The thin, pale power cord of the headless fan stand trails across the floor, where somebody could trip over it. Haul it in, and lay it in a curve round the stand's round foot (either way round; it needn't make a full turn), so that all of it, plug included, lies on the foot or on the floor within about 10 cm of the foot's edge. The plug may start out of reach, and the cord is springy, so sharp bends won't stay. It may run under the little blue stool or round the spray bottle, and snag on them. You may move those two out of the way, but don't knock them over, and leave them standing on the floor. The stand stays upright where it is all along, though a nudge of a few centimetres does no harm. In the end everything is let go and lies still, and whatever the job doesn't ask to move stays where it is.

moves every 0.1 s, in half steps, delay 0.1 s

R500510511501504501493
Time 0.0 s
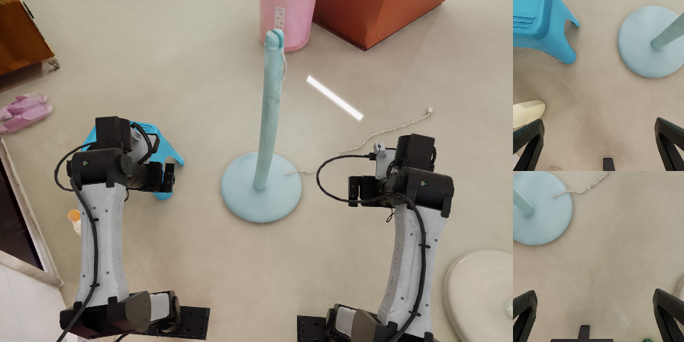C557 R573659337503587549600499496098 L439660346504588548600499492098

R503518523504506501493
R504534544507512501489
R506542562513518501492
R506536565516518501495
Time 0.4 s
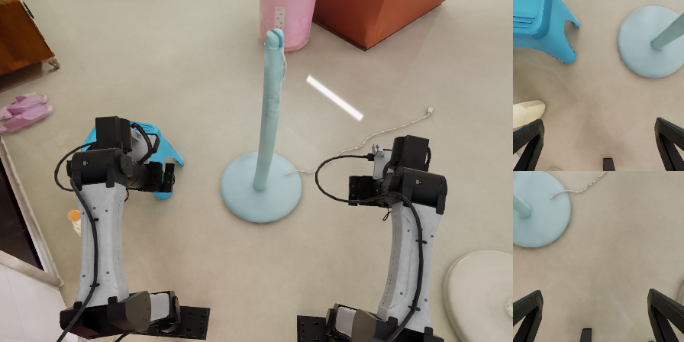C557 R574664340504588548600500493086 L439660346504588548600499492098

R510534572518520501492
R514532579521522501493
R513542586520524503500
R511532571516520501500
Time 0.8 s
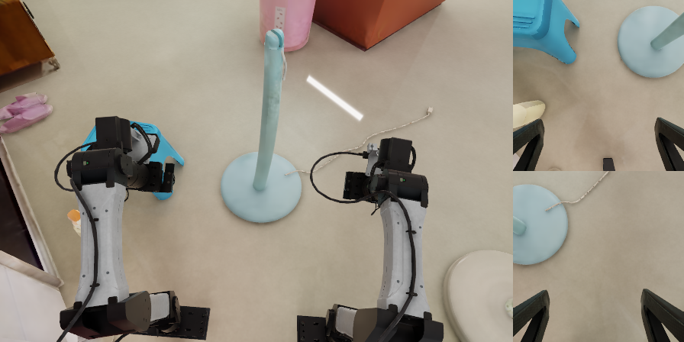C557 R574673349506585552599502484077 L439660346504588548600499492098

R510528572518520501492
R513528575520522500492
R511538582521524501500
R510532569517520500500
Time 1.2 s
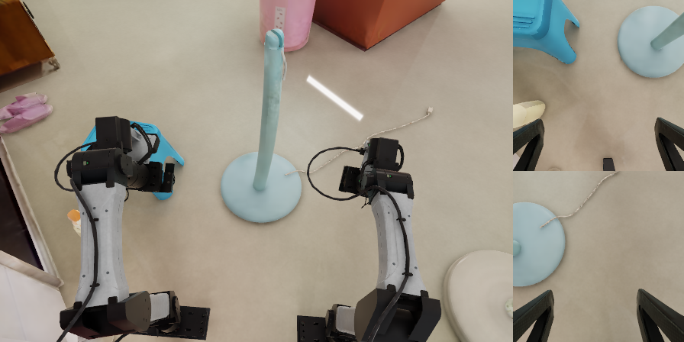C557 R575680358511583555597504475070 L439660346504588548600499492098

R511532571517520500493
R511528574520522500493
R513538581521524501500
R510534566516520501500
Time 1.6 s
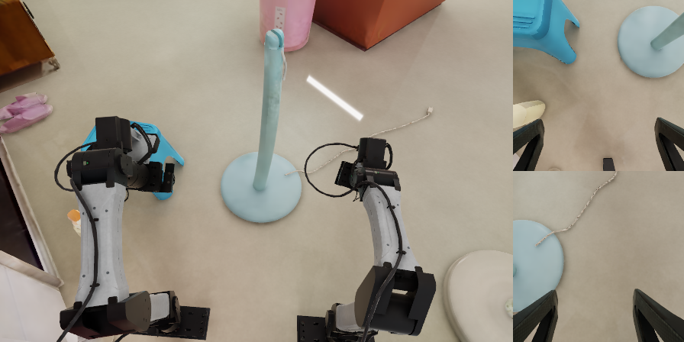C557 R576688368515580558594507467063 L439660346504588548600499492098

R511532568517520500493
R511530574520522500493
R511540579521524501500
R510534564516520501500
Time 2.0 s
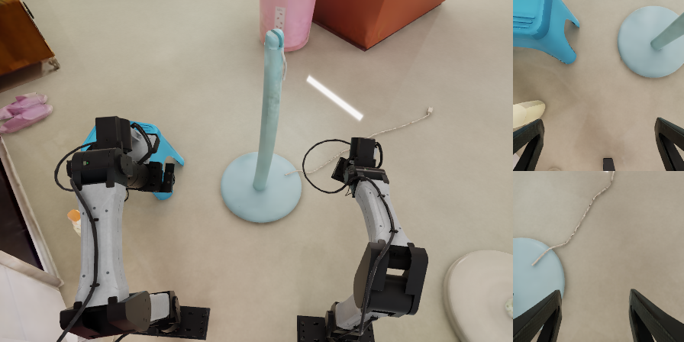C557 R577696377520577561590510458057 L439660346504588548600499492098

R510536564516520501494
R508534568518520501494
R507542578520522500500
R507532564517518500500
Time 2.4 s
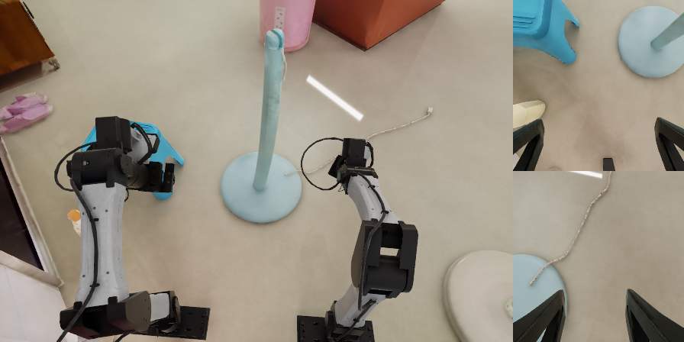C557 R578705386524575562586513451052 L439660346504588548600499492098

R507528566517518500494
R507520572521520499494
R507528583523522500500
R504522569518518499500
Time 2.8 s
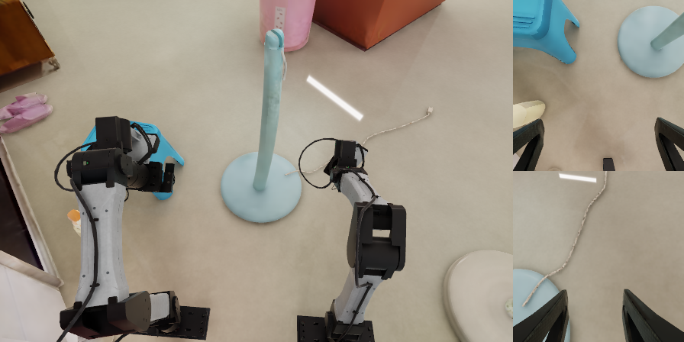C557 R579714393529573562582515444046 L439660346504588548600499492098

R506524568518518499494
R507522572521520499494
R507530583523522500500
R504526566518518499500
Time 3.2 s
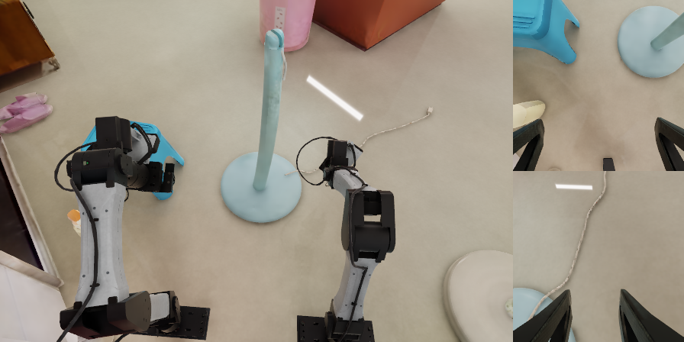C557 R579722402533570563577519439041 L439660346504588548600499492098

R504530564517518500494
R504530566517518500494
R506536579520520500500
R503532562516518499500
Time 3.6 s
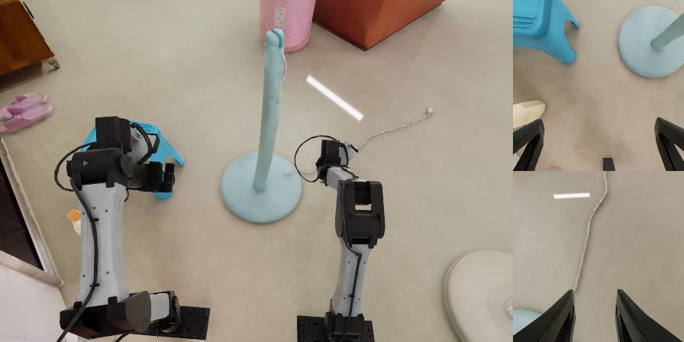C557 R579730411537567564572523434035 L439660346504588548600499492098

R503538557514518500494
R504538561514520500495
R504542572517520500500
R503536557514518500500
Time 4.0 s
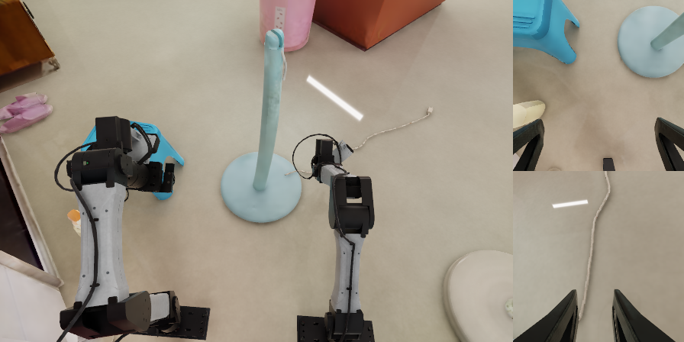C557 R579738420542564564567527430030 L439660346504588548600499492098

R501538544510516499500
R503530540510516499500
R504526541510514499500
R503528531507512499500
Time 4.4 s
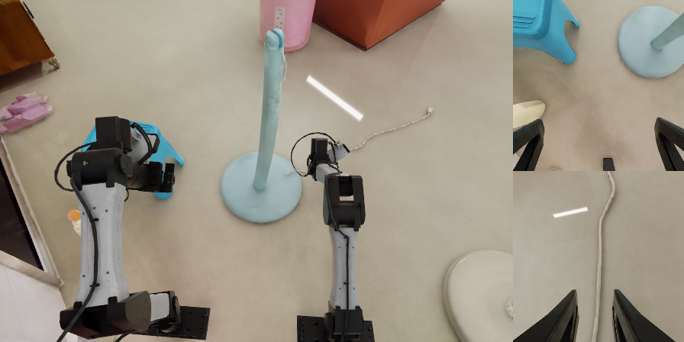C557 R579745428545561565562531428030 L439660346504588548600499492098

R503530523503512497500
R501526516500510497500
R500522511500508497500
R500520508500508497500
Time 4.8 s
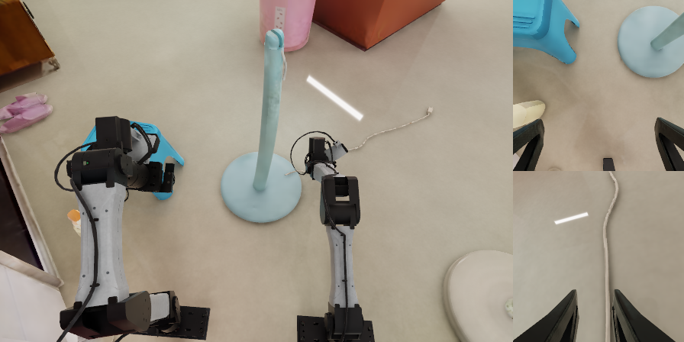C557 R580748432548559565558534426030 L439660346504588548600499492098

R501520510500508497500
R500522511500508497500
R500526508497506497500
R499522504497506497500
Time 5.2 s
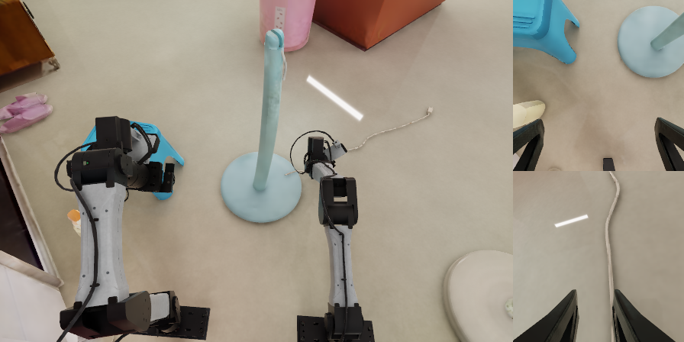C557 R580750434549558565557536426030 L439660346504588548600499492098

R500518500497504497500
R500514497
R500510497
R500510497
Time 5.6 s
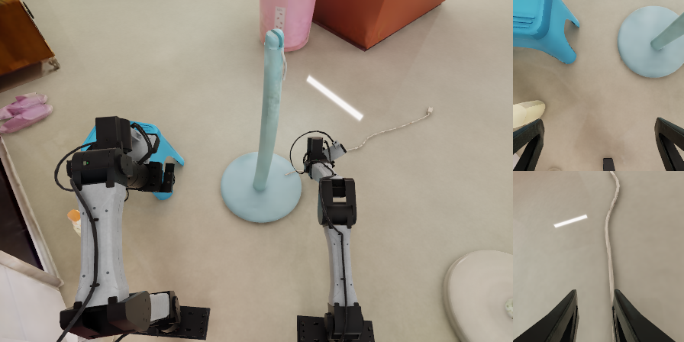C557 R580751434549558565556536425030 L439660346504588548600499492098

R500510497
R499510499
R499510499
R499504499
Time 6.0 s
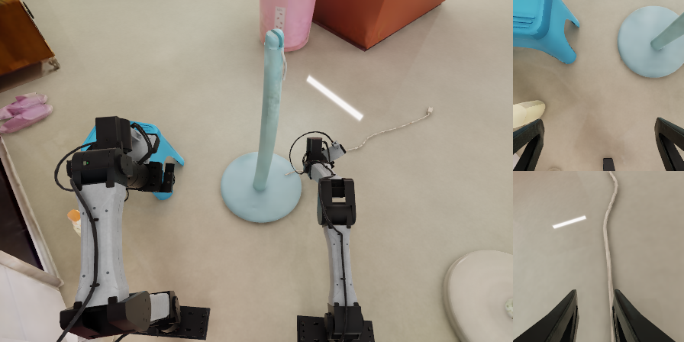C557 R580752434550558564556535424030 L439660346504588548600499492098

hold
R501496501
R501496501
R501496501
R501496501
R501496501
R501496501
R501496501
hold
R508514506500500500494
R516534513500500500494
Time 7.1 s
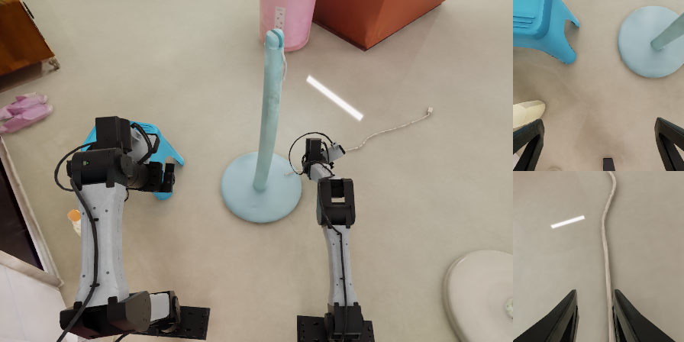C557 R579752434551558563556534424029 L439660346504588548600499492098

R518550516
R517566508
R520566500494498500500
R520552503
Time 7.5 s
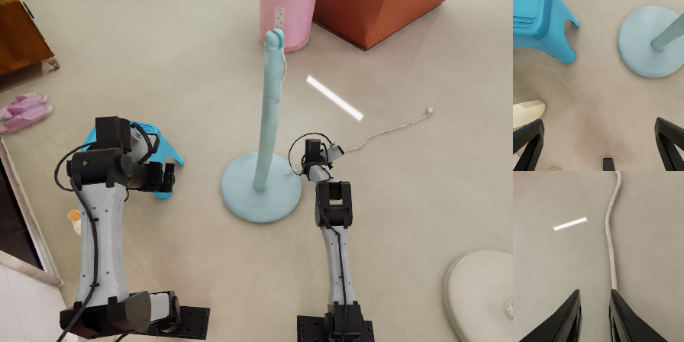C557 R580758437551557564555535424025 L439660346504588548600499492098

R517536506
R511522508
R506522506
R504526504
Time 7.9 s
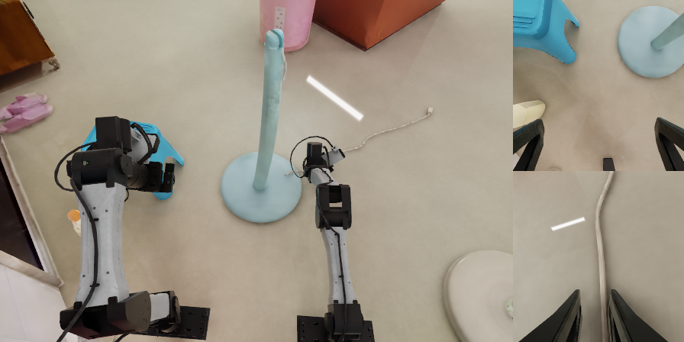C557 R583762438552557564555535424025 L439660346504588548600499492098

R506530503496496501500
R507536501493496501500
R507536499493496501500
R507536493492496500500
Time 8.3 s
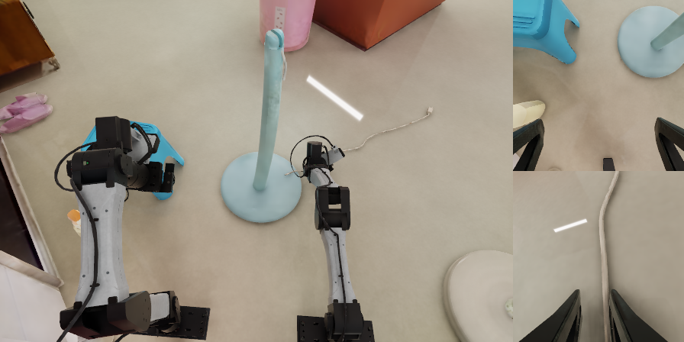C557 R583762440552555565555537425025 L439660346504588548600499492098

R504536487490496501500
R504536487490496501500
R506536486490496501500
R504536487490496501500
R504536487490496501500
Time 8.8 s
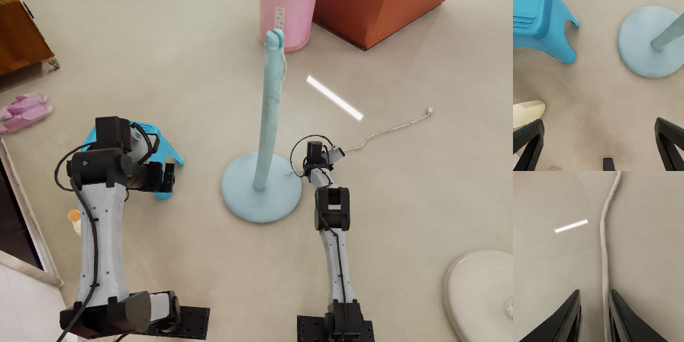C557 R583762440552555565555537425025 L439660346504588548600499492098

R503534486490498501500
R503534486490498501500
R503534486490500501500
R503532486490500501500
